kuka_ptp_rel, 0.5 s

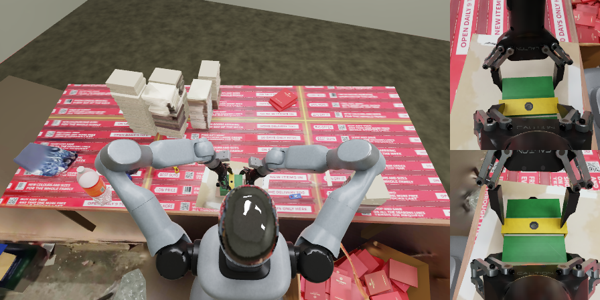R joints -120 -60 67 105 80 -9 -26, 410 4 45, -1 53 -84, 100 1 0, 100. L joints 112 57 -68 -108 -77 20 33, 408 39 88, -2 -41 -91, -100 5 0, 87. Camera -154 36 1192, 56 3 -83, 3 -100 -2

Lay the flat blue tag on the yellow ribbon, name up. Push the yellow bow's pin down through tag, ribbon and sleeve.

R: PTP_REL {A1 7.21, A2 4.56, A3 -2.54, A4 1.91, A5 -2.03, A6 -1.51, A7 -6.60}
R: GRIP(101.0)
L: PTP_REL {A1 -3.06, A2 -6.00, A3 3.27, A4 -0.89, A5 0.37, A6 0.84, A7 0.33}
L: GRIP(85.6)
